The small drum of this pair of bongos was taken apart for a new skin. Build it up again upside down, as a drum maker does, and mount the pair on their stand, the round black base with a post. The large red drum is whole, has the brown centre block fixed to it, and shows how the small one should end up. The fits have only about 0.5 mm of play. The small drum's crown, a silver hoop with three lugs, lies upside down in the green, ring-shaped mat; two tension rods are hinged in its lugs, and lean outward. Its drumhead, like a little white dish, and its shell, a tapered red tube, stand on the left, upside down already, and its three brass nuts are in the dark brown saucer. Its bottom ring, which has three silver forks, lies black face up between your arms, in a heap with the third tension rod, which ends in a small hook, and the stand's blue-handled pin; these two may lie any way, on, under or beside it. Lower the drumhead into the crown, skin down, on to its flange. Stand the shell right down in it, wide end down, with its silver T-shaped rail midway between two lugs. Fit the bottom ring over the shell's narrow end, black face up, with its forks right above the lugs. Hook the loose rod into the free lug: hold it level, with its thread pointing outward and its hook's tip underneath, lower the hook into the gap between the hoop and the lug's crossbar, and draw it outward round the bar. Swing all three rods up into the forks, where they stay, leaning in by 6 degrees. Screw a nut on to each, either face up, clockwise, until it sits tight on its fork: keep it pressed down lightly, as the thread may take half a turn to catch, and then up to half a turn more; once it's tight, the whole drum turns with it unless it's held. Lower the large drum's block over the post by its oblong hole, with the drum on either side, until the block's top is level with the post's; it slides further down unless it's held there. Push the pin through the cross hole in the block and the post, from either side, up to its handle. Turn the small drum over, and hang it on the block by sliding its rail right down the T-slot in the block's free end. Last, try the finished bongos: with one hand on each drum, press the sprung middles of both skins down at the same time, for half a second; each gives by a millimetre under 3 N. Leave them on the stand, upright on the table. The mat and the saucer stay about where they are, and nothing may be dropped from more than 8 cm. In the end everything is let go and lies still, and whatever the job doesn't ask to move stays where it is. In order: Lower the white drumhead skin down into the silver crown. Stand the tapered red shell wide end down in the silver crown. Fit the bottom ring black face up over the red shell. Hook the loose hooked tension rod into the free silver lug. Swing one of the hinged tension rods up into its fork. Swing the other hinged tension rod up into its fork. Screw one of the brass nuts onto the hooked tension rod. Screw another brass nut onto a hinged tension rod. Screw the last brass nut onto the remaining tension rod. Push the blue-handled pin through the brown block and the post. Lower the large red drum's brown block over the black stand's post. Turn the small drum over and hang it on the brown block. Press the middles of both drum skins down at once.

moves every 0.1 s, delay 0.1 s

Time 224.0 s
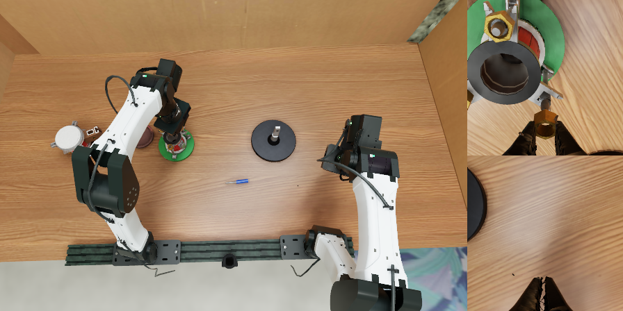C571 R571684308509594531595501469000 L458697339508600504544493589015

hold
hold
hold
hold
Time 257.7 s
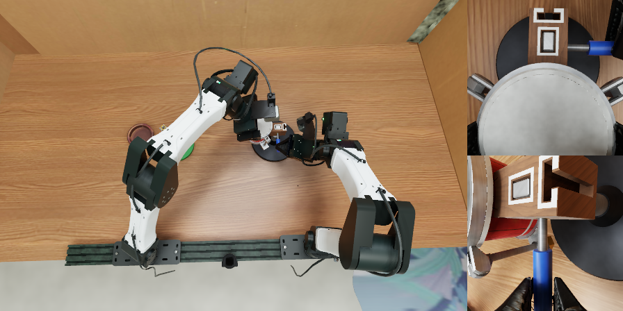C571 R533699324433567531571570503012 L517693338548588502505500400088

R500500512498502500490
R500500511497502501490
R500499513497502501490
R500499517497502501490
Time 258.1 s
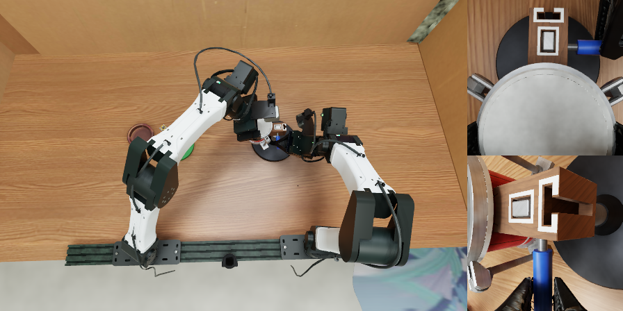C571 R533699328433568530571570501012 L517693338547588503505500400088

R500499513
R500500507
R500500506
R500500506
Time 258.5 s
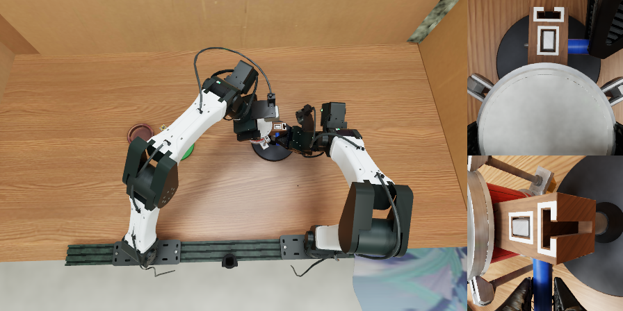C571 R533699329432568529571571500012 L517693338547588503506501400088

R500500506
R500500506
R500500506
R500500505
R501500505
R500500506
R500500506
R501500506
R501500506
R500500505500502500519 L501500499500500500514
R501500506500502500519 L501500499500500500510
R501499504499502500514 L501499500500500500508
R499499496497502502500 L502498503
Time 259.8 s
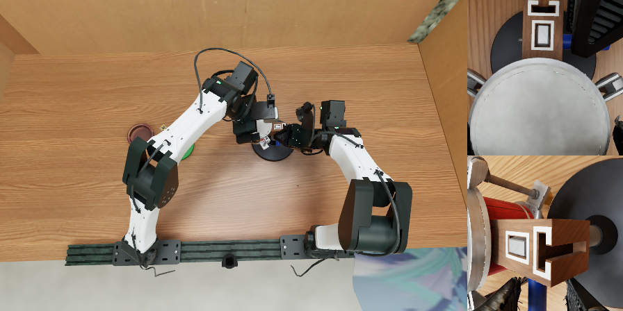C571 R534700332435569531573568502029 L516694337546589501506498400096

R498499495497501503500 L502498503
R498499495497501503500 L502498503
R500500483498501502500 L502488502503500498500
R503500472499502502500 L501478502505500496500
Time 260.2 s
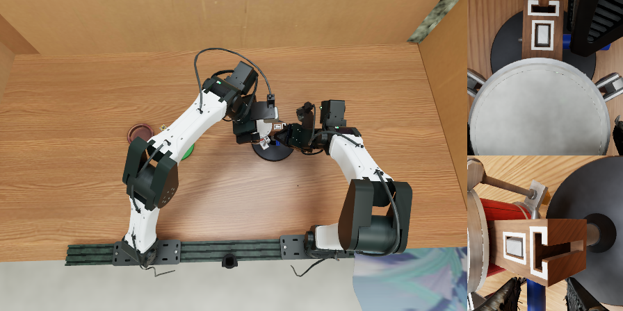C571 R534700331435569531573569499029 L516694337546589501506498400096

R502500461 L487470494507499495500
R502499458 L472461486509498494500
R499499466 L449466486508486495500
R496498475501497502500 L433475490507474496500
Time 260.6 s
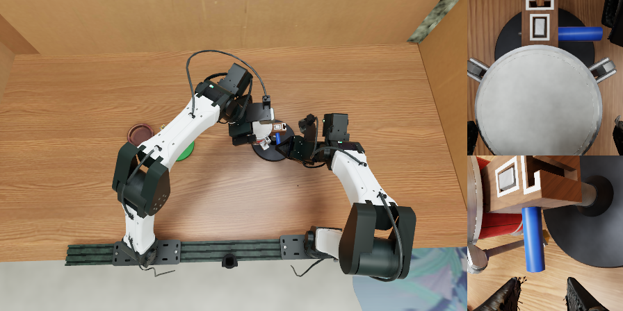C571 R535700320435570531572569496029 L509688334548587508510504401096

R496499485501497502500 L428491500505464497500
R497500490501497502500 L425504504501458498500
R497501492502498502500 L427510506500456497478
R498501493502498502500 L427510506500455496478
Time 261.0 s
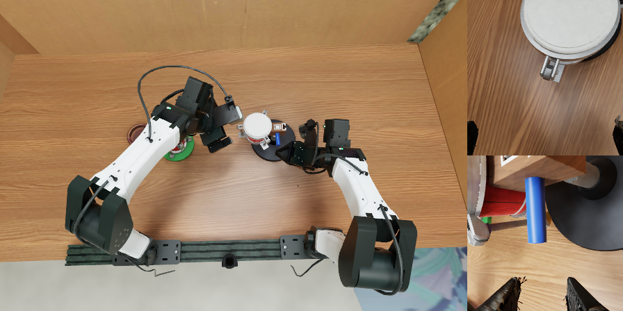C571 R534699318435569530572569497029 L487688334545584531547508412085

R498501493502498501500 L427508506502454495489
R498500495502498501500 L427507506503454494500
R499500496 L431507505503456493500
R499500498 L435507505503459493500
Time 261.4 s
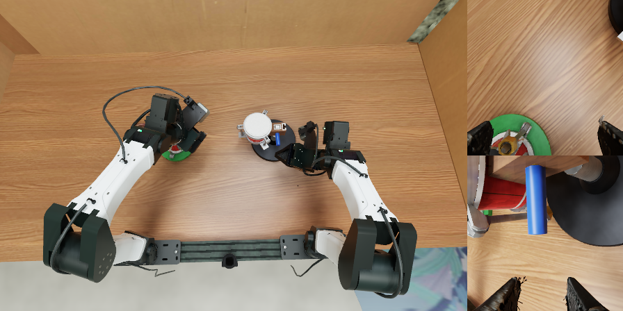C571 R534699316434569530572570498029 L465692336531580552581506442075

L444510503503465494500
L451513502503469494500
L468517500502479497500
L480520498501487499500
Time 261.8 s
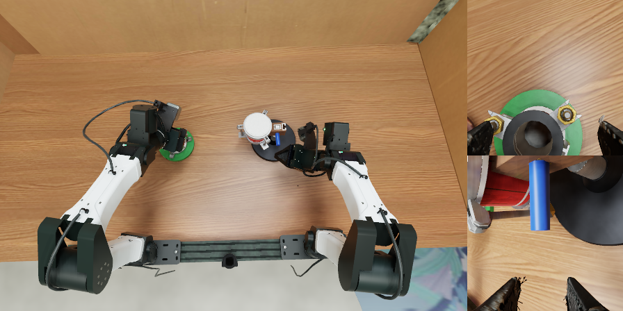C571 R533699316433568530571570499029 L451696337518576562595501470075

L489513498501493500500
L491509497500495501500
L492505498499496501500
L493504499500497501500
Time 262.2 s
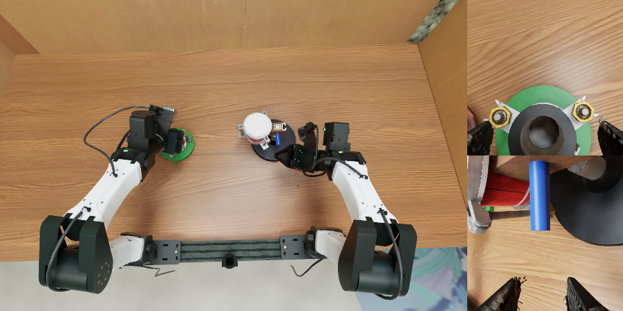C571 R533699316433568530571570499029 L450699337517575564596500474075

L493503499500497502500
L493504499500498502500
L494503499
L496502500
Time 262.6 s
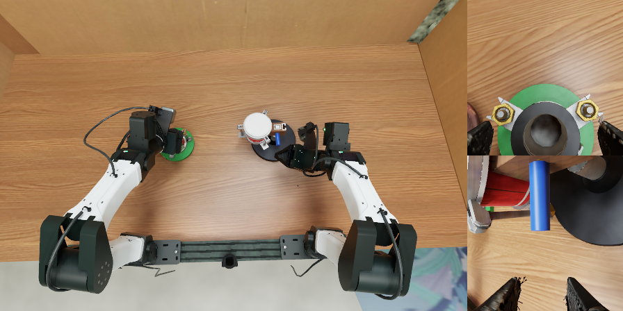C571 R533699316433568530571570499029 L449699336515576564597501475075

L498500500
hold
hold
hold
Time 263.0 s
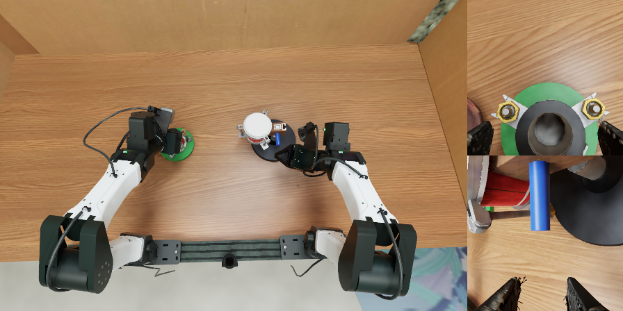C571 R533699316433568530571570499029 L448700336514576564597502476075

hold
L502502498498499500500
L504503495497498500500
L504512494495498500500
L503519495493498500500
L504523494491499500500
L505522494492500500500
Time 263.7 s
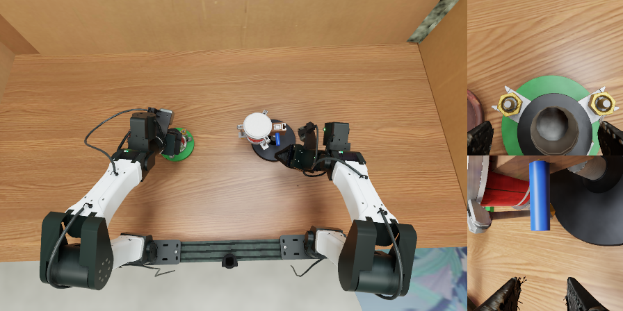C571 R533699316433568530571570499029 L447704335512579560598501479075

L506515495494501500500
L506510496496501500500
L506506497
L506504498
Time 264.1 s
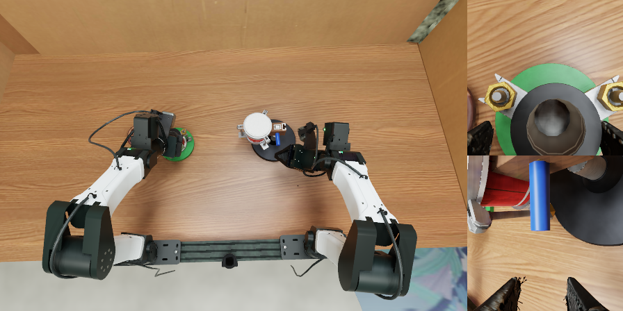C571 R533699316433568530571570499029 L447707335511582557598501479075

L506503498
L506503498
L504502498
L502501499
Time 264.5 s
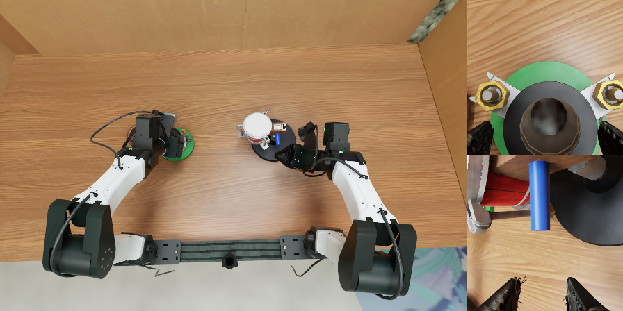C571 R533699316433568530571570499029 L448708334512582556598501478075

hold
hold
hold
hold
R498494499503497500540 L501499501500500500460
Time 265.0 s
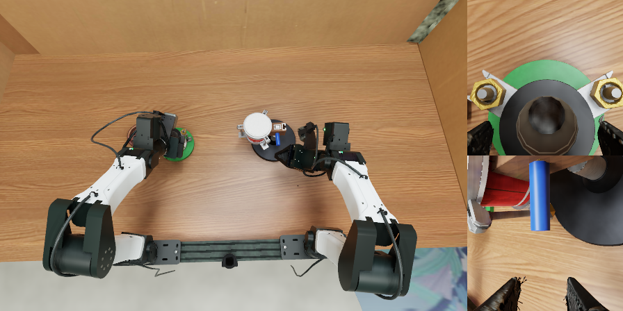C571 R533699316433568530571570499029 L448708334512583555598500478075

R496488499507495500540 L500499501500500500460
R492476499514490501540 L501479508506500499460
R489467498519487501526 L502459515512500498460
R485456498526482501514 L504440513512498494460
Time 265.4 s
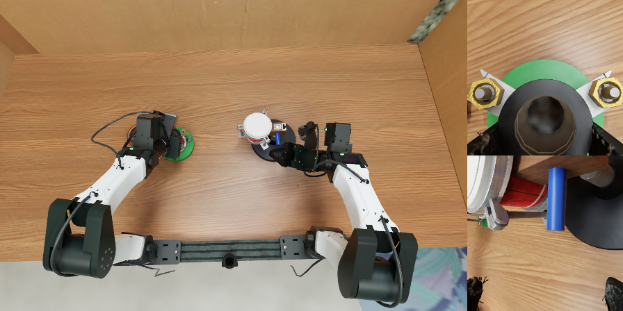C571 R533695316432565534571569510092 L448708333512583555598500478057

R483447499531479501500 L506422513512497490490
R481441501535477500500 L521414512512495477490
R480437502538477500500 L536414510512494466490
R479436500538476499500 L544427501505493457490
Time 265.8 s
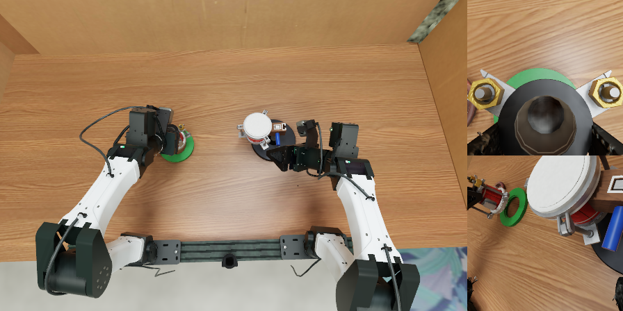C571 R529680315426554540567560543094 L451692333519579558598488484057

R479435499539476499500 L547437494498493453490
R479435499540476499500 L550441492493494452490
R479437497539477499500 L551439491490495452490
R481441496537479498500 L552430491489497452490
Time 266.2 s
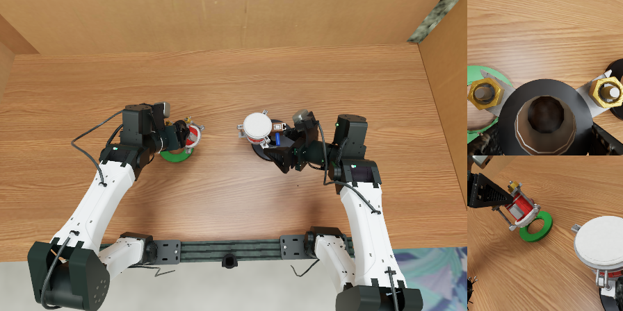C571 R524662316418539542555537575094 L463684329544573553586449499057

R482444495535480498500 L552423490487498452490
R484451495530483498500 L552418490485501452490
R485456495527485499500 L552416488483503453490
R488465496522487499500 L550419485481506457490
